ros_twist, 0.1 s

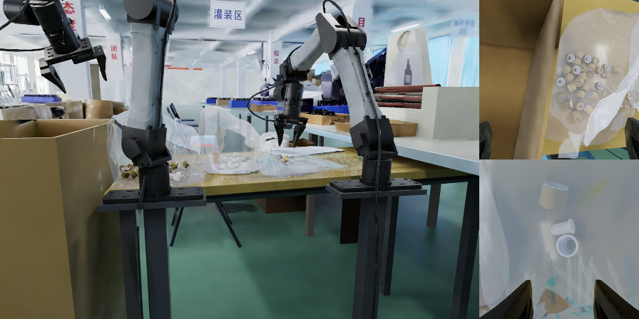R 364 -146 67, -9 15 -98, -5 -99 -15, 46. L 201 430 256, 56 -17 -81, 16 -94 30, 97. Camera -692 178 220, 97 -15 -19, -15 -99 0

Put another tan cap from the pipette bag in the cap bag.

right_twist: {linear: {x: -0.021, y: 0.016, z: -0.029}, angular: {x: -0.01, y: 0.06, z: 0.06}}
right_gripper: {position: 0.046}
left_twist: {linear: {x: 0.000, y: 0.000, z: 0.000}, angular: {x: 0.00, y: 0.00, z: 0.00}}
left_gripper: {position: 0.098}
